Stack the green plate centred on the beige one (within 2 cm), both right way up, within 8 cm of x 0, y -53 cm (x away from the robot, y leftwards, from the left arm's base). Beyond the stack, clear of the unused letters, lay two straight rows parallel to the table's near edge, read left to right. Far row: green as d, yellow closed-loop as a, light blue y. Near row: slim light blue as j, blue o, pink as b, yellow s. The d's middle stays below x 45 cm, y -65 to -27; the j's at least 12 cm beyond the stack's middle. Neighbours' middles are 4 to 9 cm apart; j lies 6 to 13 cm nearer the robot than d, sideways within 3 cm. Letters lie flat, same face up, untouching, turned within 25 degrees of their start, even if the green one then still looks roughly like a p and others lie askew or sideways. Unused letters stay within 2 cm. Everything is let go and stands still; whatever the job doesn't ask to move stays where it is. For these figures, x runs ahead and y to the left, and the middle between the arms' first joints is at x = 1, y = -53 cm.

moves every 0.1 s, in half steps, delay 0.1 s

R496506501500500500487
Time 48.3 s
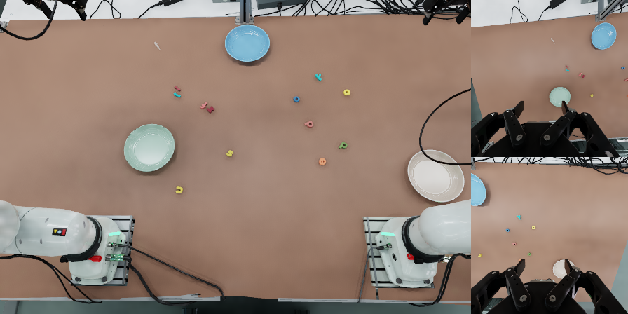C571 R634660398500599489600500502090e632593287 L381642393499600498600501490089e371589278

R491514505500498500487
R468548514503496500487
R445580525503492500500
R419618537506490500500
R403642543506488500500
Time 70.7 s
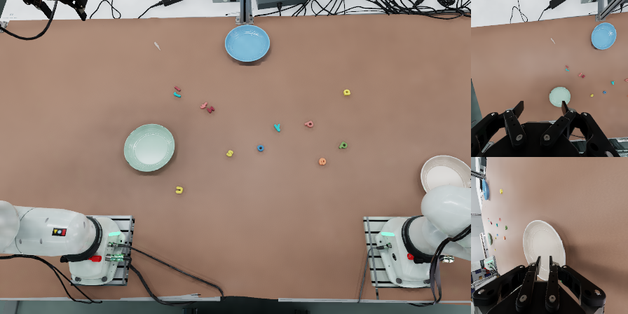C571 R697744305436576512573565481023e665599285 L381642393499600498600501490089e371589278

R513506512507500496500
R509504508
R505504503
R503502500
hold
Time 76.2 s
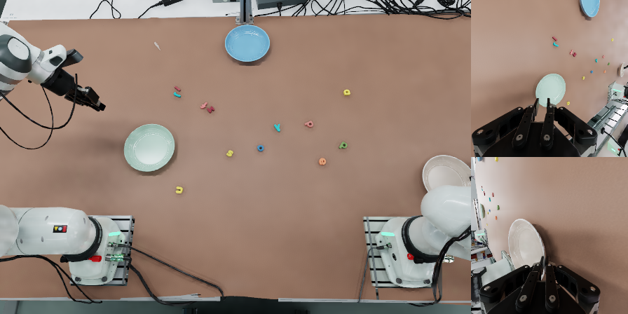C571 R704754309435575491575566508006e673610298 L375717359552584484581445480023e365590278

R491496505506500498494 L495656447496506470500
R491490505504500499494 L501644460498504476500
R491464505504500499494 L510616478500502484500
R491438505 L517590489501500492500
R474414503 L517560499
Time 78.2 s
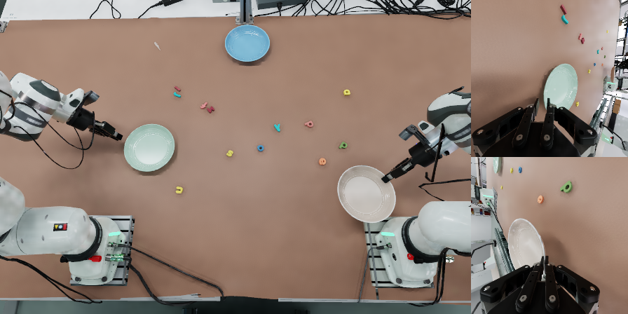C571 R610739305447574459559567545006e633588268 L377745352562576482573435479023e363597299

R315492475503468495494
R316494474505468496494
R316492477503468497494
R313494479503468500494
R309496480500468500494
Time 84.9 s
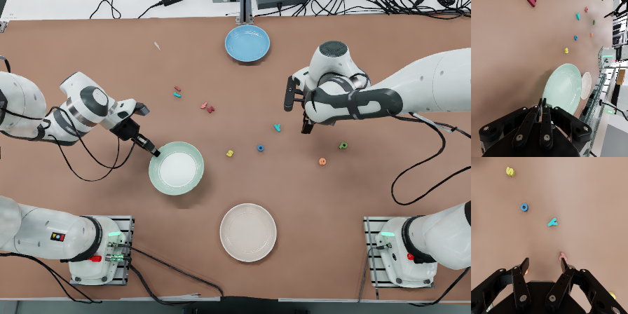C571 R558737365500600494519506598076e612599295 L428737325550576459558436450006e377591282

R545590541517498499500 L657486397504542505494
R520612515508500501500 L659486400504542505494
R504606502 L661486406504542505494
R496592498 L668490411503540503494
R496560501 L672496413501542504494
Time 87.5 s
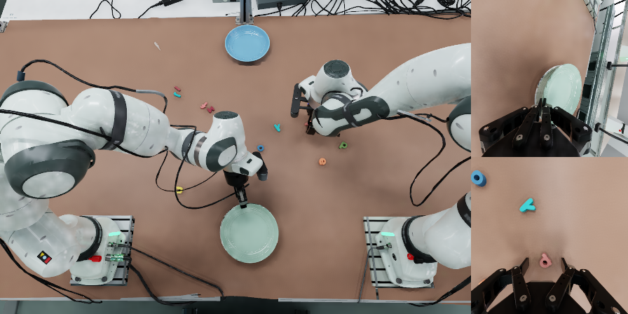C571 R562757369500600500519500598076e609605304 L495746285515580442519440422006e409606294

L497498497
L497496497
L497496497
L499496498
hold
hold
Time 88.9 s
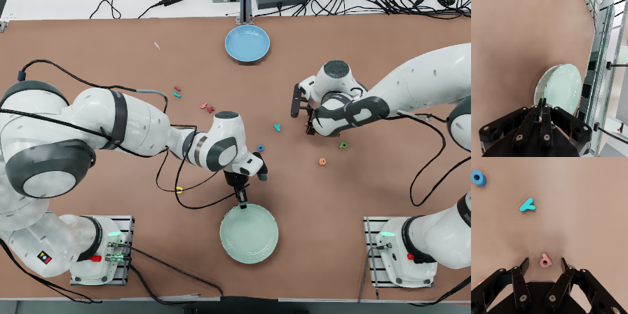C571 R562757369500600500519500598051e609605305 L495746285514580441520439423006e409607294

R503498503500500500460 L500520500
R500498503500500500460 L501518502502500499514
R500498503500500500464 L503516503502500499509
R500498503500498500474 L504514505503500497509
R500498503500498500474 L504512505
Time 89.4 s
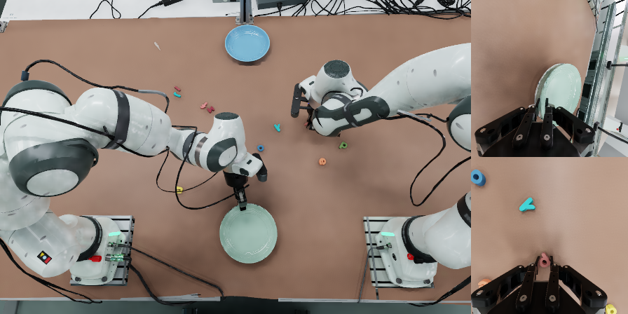C571 R563757369500600500519500598027e609605304 L494747284513579441520439423015e410607295

R500488503500500500474 L503504510
R500478503 L503496516
R495446497 L499472533503500497507
R489418491 L493446548502500499507
R461416463 L482432547504500499525
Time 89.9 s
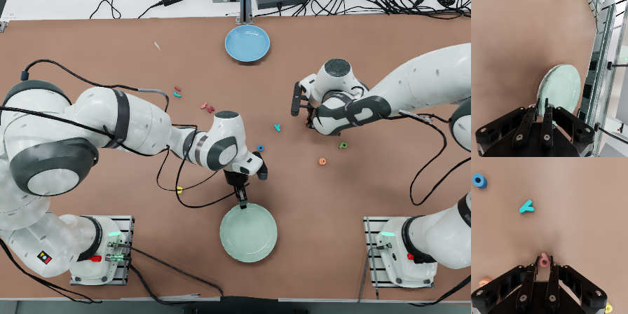C571 R562753370500600501519499598027e609604302 L495746287514580441520440423021e408606294

R436424436 L469424541508500501518
R403452406 L434426530528500505540
R384478386 L402432520546500511540
R377496379 L358440515565500516540
R379504384 L333444515581498518535
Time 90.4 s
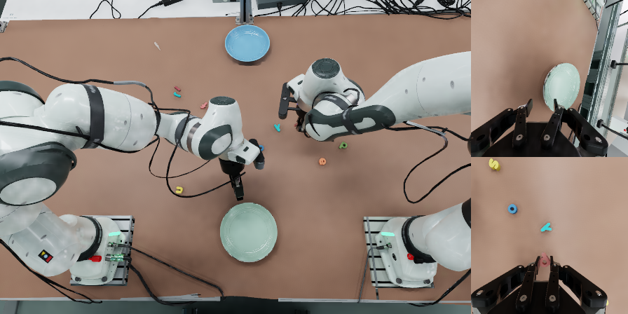C571 R544744357499600502518499598027e608600294 L487736296509588454521453414067e400599285

R406522409 L328448513584498516522
R428538433 L336452513580498514509
R458556465 L374462509560498507500
R474568488 L411474509541498502500
R481564505 L450486508524498498500
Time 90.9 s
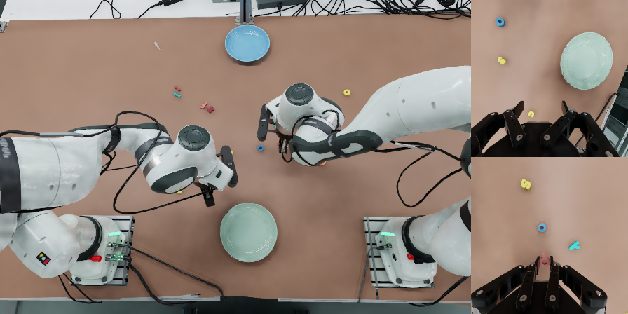C571 R532749342500600501518499598027e602601293 L462728298498600495524496403089e383588261

R483558511 L474494509513500497500
R485542513 L490498506507500496500
R483528511 L494500505505500496500
R484516509 L495500504505500496500
R485510507 L495500504505500496500
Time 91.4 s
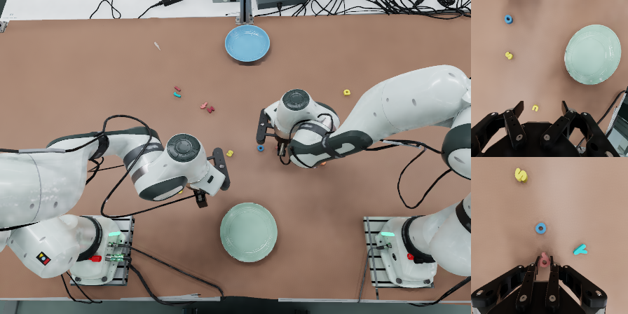C571 R532754343500600500518500598027e599604297 L460728298499600498524498403089e379588256

R484510506 L494500502
R485510504 L494498502
R487510503 L496494501
R491510502 L497494500
R497506503 L498494501
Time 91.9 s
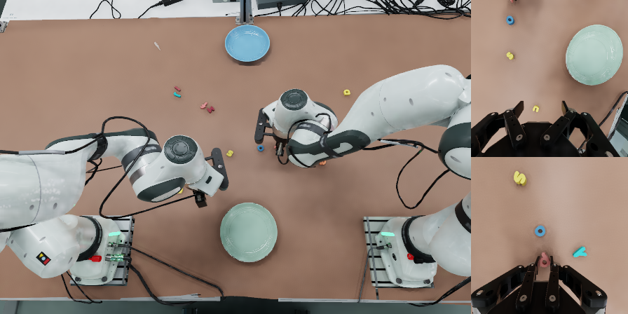C571 R530755343500600500519500598027e598605297 L459728299500600499524499403089e378588256

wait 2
R503496500
R502496499 L500502497
R503496497
R503496497
R503496497
R503496497
R503496497
R503496497
R503500497
R503502497
R503502497500500500515
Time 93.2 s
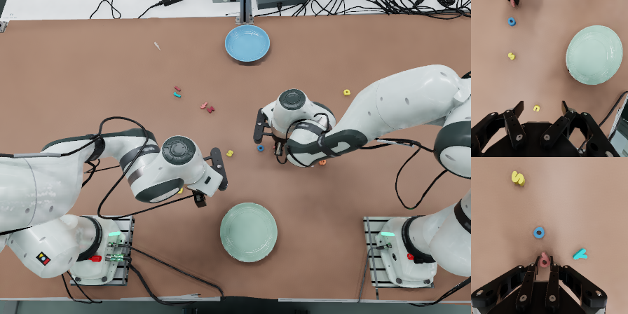C571 R530756344500600500519500598027e598606298 L459727299500600500524500403089e378588255

R503504497500500500515
R503504497500500500515
R503504497500500500510
R503494497
R503484497
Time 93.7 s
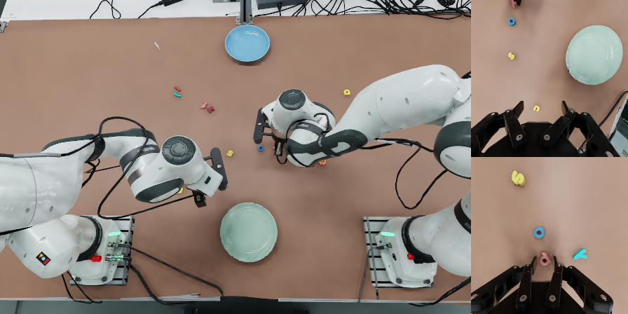C571 R530756344500600500519500598042e598606297 L459727299500600500524500403089e378588255

R510454502500504500500 L505504506500496500487
R518426509500506500500 L509508514500492500487
R552422534500524500535 L531522550500474500488
R586428559498542501535 L552536587500458500500
R627454586496562501535 L581554631499438498500
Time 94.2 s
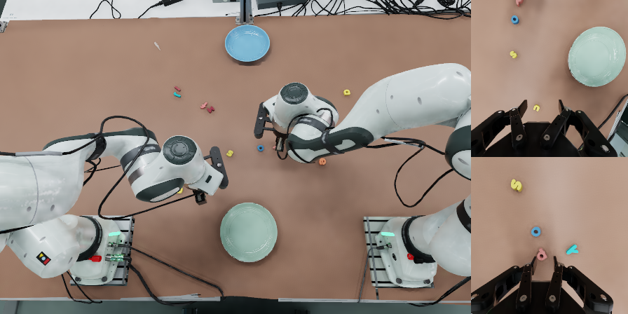C571 R533747349501600502527498596054e602603296 L460728302499600502533502406076e381589260

R656478602496572501522 L604572658496426498500
R666494611496580501508 L616586669495420497500
R665500609495582504500 L620596668493418495500
R657500609495582504500 L607604640493432495500
R651498608497582505500 L588606611496446495500
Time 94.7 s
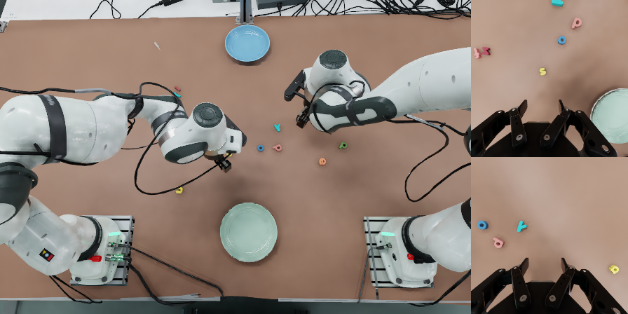C571 R567744374502600501572498569077e612600298 L476741332498600500576502435076e397598285

R643498615498584504500 L565596568497466497500
R640500620497584505500 L547584534499482496500
R634506622497582505500 L533560514502492496500
R631514625497580505500 L525544508502496496500
R604538606495566504500 L519524507503498495500
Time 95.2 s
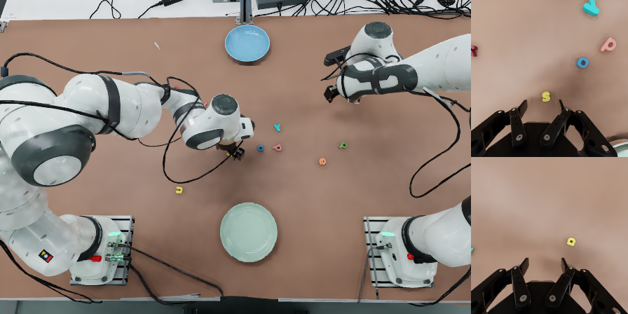C571 R597742396502600502597498524077e617603304 L480756338498600498582501443076e406607299

R579558588495552504500 L519512510503498495500
R536576556495532504500 L517506511503498495500
R510584534495518504500 L516504510
R491574521497510505500 L515504508
R489562517500506506500 L515504508
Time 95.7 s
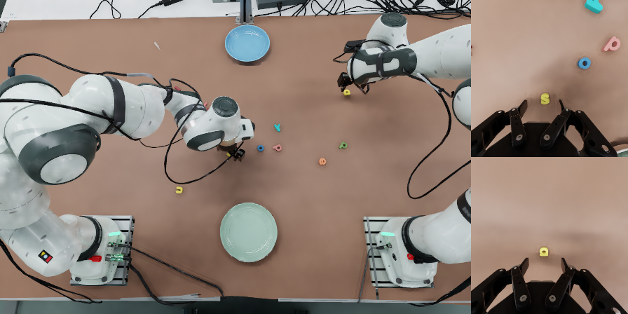C571 R606752403503600499600497507077e618609312 L481756338499600499583500443076e407609299

R487542516501504507500 L514504507
R487528516501504507500 L509504505
R488516513501504507500 L505504503
R489512515502504506500
R489510512502504506500
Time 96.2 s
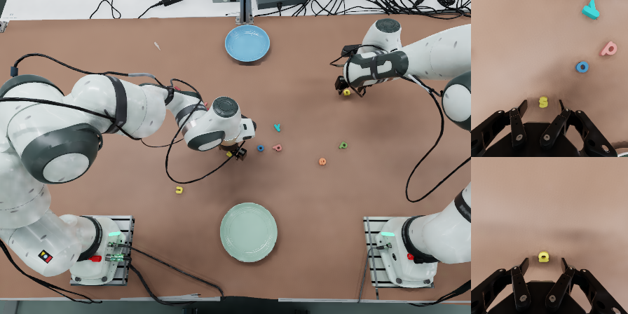C571 R606756403503600499600497507077e617612316 L483757339500600499583500444076e408609300

R491512511501504507500
R491512511501504507500
R492512509
R496510508
R500508506
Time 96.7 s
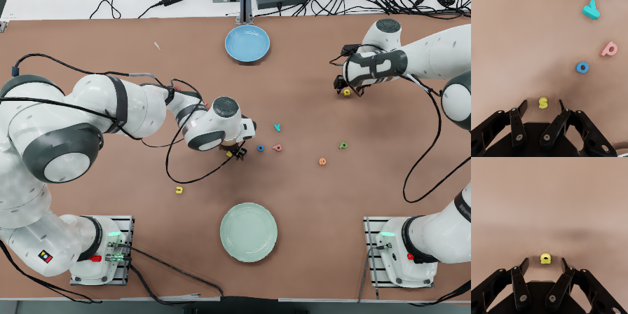C571 R604757404501600500600499504077e617613316 L483757339500600499583500444076e408609300

R501502504
hold
hold
R500496497
R499498496
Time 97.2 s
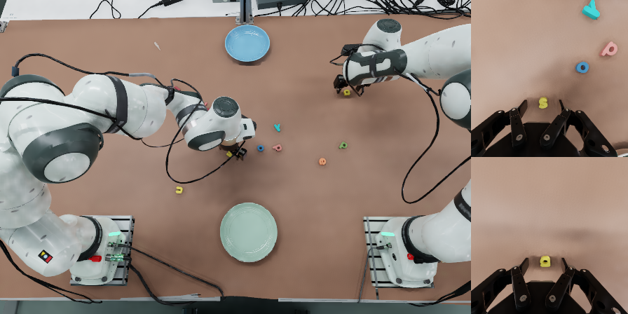C571 R604757405500600500600500505077e618614317 L483757339500600499583500444076e408609300

R499498496
R500498494
R502498496
R502498496
R502498496
R502498496 L500498497500500500460
R502498496 L500498497500500500460
R502498496 L500498497500500500460
R502498496 L500498497500500500460
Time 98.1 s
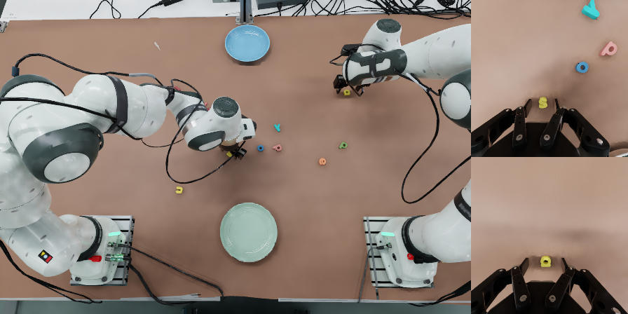C571 R604757405500600500600500505077e618614317 L483757339500600499583500444041e408609300

R502498496 L499498498500500500460
R502498496 L499498498500500500465
R502498496 L499498498500500500479
R502498496 L499498498500500500481
R502498496 L499488498500500500481
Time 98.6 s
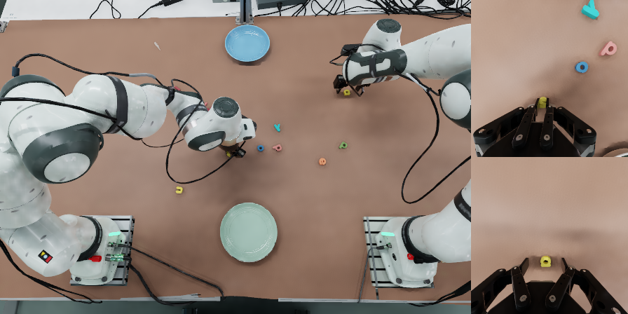C571 R604757405500600500600500505077e618614317 L483757339500600500583500444019e408609299

R502498496 L499478498500500500481
R502498496 L506448498
R500498497 L512422498
L541422497
L573430496
L614458499496498498490
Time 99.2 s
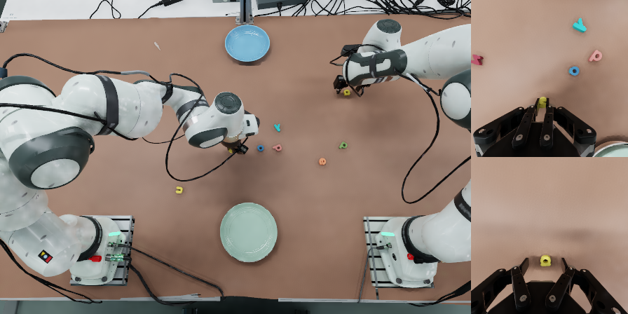C571 R604757405500600500600500505077e618613317 L489745341501600503582501443019e408608297

L642484498495498497490
L662508500495498497490
L670526503493498498490
L672534512493498498490
L673536522
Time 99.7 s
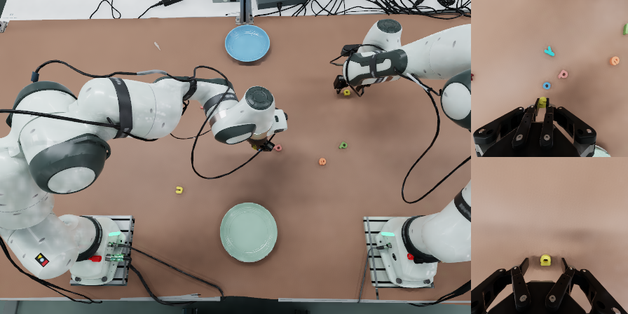C571 R604757405500600500600500505077e618613317 L517740339504600503582498443019e418617297

L668534526
L667532527497498500490
L640546526
L613562523
L572574520
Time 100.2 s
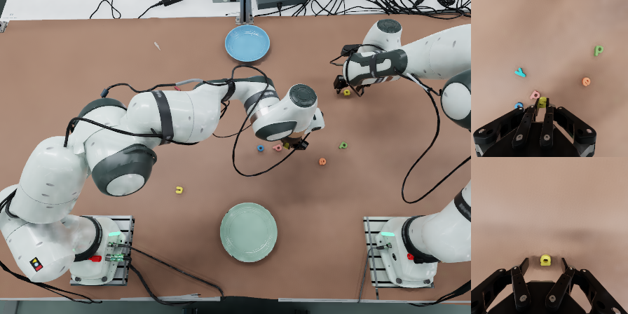C571 R604757405500600500600500505077e618613317 L540743341506600503582497444019e431633299

L541580518
L520570517
L507556515
L505538512
L502526509
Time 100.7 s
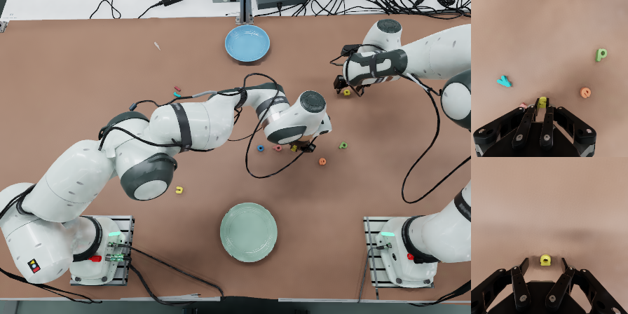C571 R604757405500600500600500505077e618613317 L545753342505600503583497444019e436646300

L502518506
L501516504
L500518506
L500518506
L500518506
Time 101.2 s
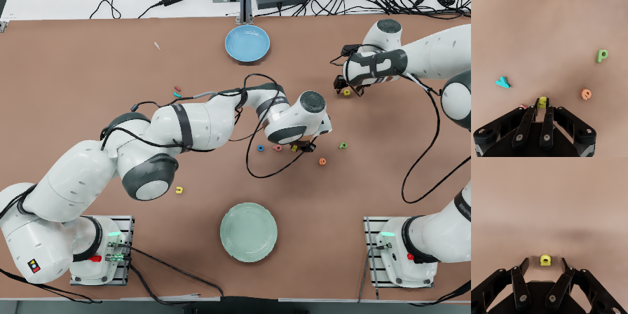C571 R604757405500600500600500505077e618613317 L545754343505600502583497445019e437648300

L500514503
L501508502
hold
hold
L499494498
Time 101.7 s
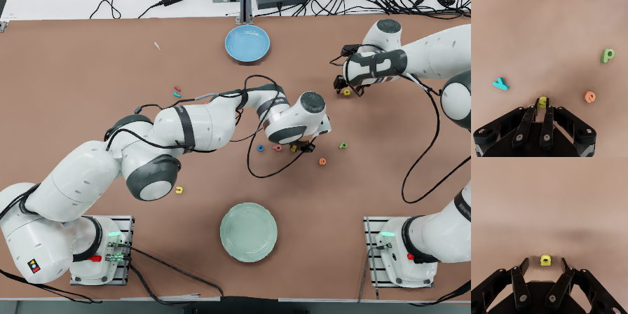C571 R604757405500600500600500505077e618613317 L546756343505600502583497445019e437650300

L499496498
L497498497
L497498497
L497498497
L497498497
L497498497
L497498497
R501500502500500500460 L497500497
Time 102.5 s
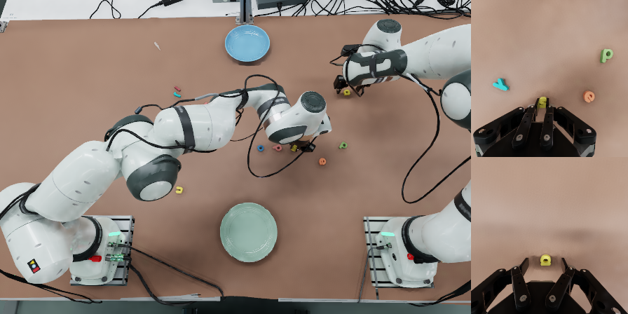C571 R604757405500600500600500505076e618613317 L546755343505600502583497444019e437650300

R504500502500500500460 L496504498
R504500502500500500460 L496504498500500500515
R504500502500500500460 L496506498500500500515
R501500502500498500460 L499506498500500500515
R501500502500498500464 L499504498502500499508
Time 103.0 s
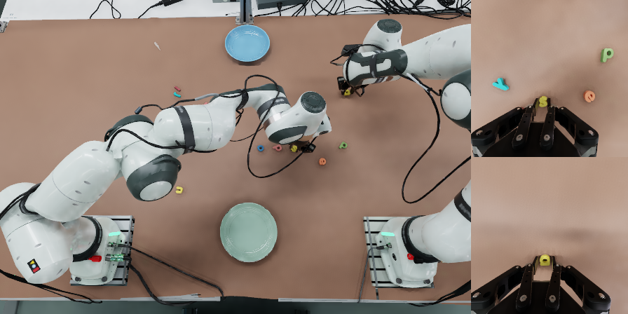C571 R605757405500600500600500505023e618613317 L546756343505600502583497444034e437650300

R500500500500498500478 L500494500
R501500502500498500478 L500484500
R500490500500498500478 L491456505
R500480500 L484430509
R493448498 L444428526500500500540
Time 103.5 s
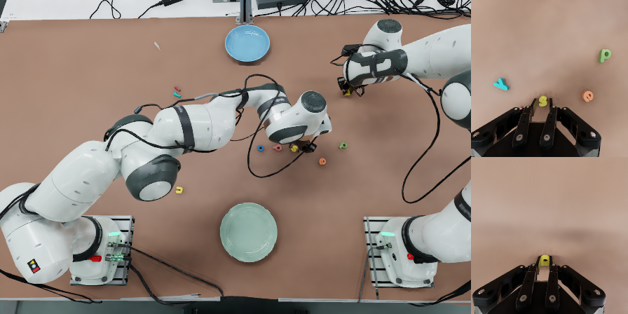C571 R605756405500600499600500505023e618612315 L546751344506600503583497444034e435645301

R485416494 L403438543498498501540
R449414480 L355462564497498503540
R417424463 L326482576496498501527
R379452443 L314494578494498500514
R355480423 L311498570494496500500
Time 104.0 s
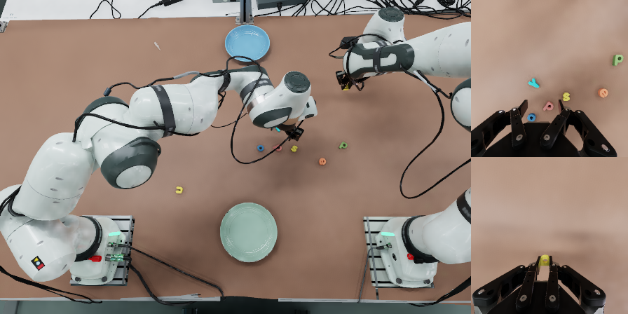C571 R591744401498600499600502506023e615608310 L521745360502600504583501444075e424631306

R344496417 L317496562495496497500
R344502417502500496490 L325494559495496497500
R349500423 L327492559496496495500
R351498429 L330490562496496495500
R351496432 L331490566498496494500
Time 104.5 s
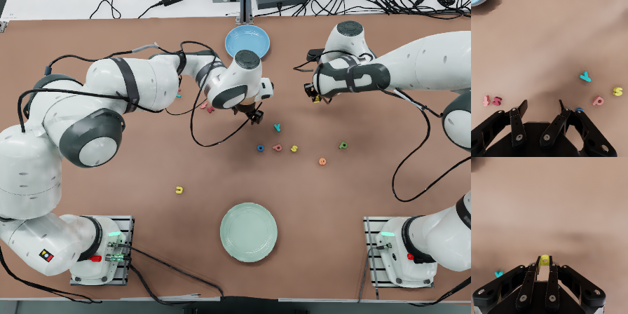C571 R562744386499600498600501508023e607606304 L491745374499600502583502444075e410619310

R351496434505500496490 L332490571498496494500
R348496440 L333492572498496494500
R343498444 L336492572498496494500
R343506449 L339492575500496494500
R344512454 L342492576500496494500
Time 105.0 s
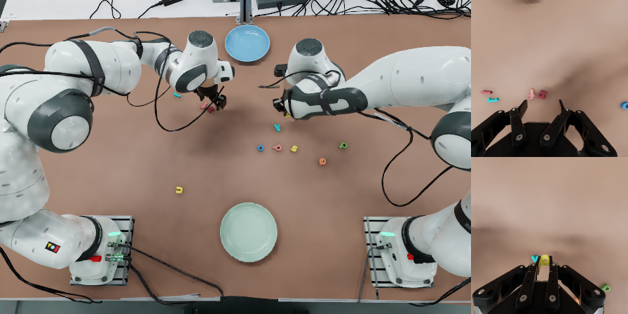C571 R530742369499600498600501509023e597608300 L454745391498600500583502445075e395613314

R369532469503502497490 L346494575500494494500
R395550481 L350496574500494494500
R436564499 L381514561500496494500
R466572513 L409532547502496493500
R484564521 L457550526501496492500
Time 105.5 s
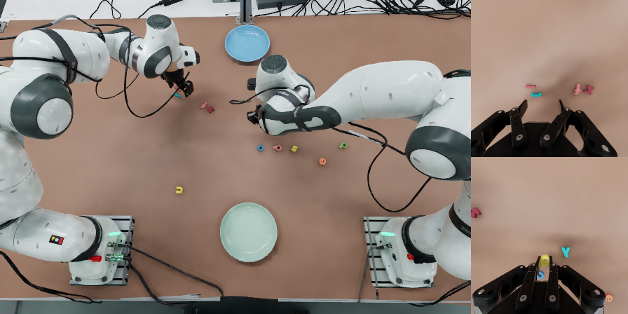C571 R515748362500600498600500510023e590613300 L428746403496600499584503446075e387613317

R487552524506502500490 L490566513501498492500
R488536523506502500490 L509566508501498492500
R488522523506502500490 L515560508502498493500
R488512523507504502490 L513542512502498493500
R490508522507504502490 L510524515503498495500
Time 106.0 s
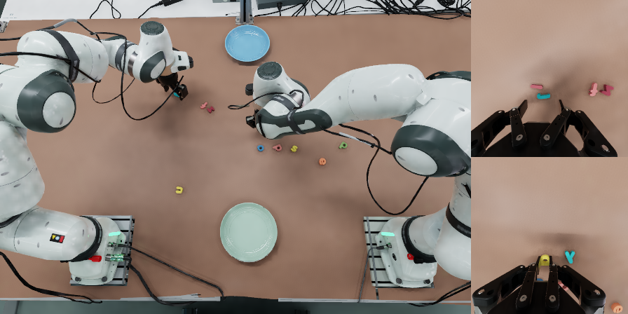C571 R515754363501600497600499510023e587617303 L425756403498600497584501446075e386616320

R491508521507504502490 L510512518503498495500
R491510521506502500490 L510506521506498495500
R492510515 L510504521506498495500
R492510509 L510506518505498496500
R494506505 L509506516505498496500
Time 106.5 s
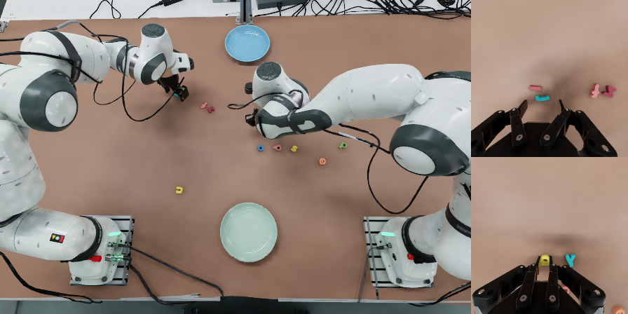C571 R514755365501600500600499509023e587618303 L426756404498600499584501446075e386617321

R494502500 L506508513
L505508509
R499496498 L504506505
L504502502
R503498497
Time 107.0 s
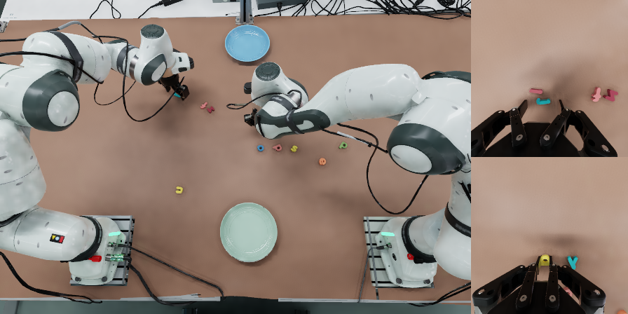C571 R513756366500600500600500509023e586619304 L426757405500600500585500447075e386618321

R503498497
R503498497
R503498497
R503498497
R503498497
R503502497 L499500498500500500460
R503504497 L497500500499500498460
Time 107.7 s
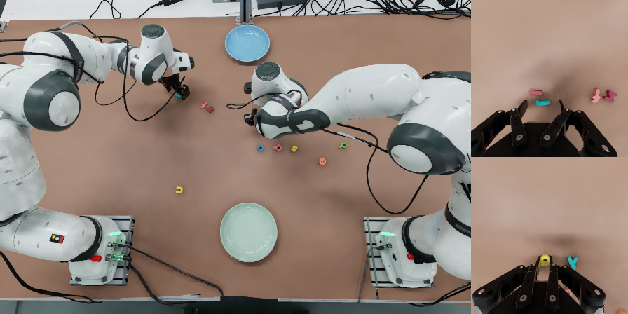C571 R513756366500600500600500509023e586619304 L426757405500600500585500447075e386618321

R503506497500500500515 L497500500500500500460
R503506497500500500515 L497500500500500500460
R503506497500500500515 L497498500500498500460
R503506497500500500510 L499498498500500500465
R503496497 L499498498500500500468
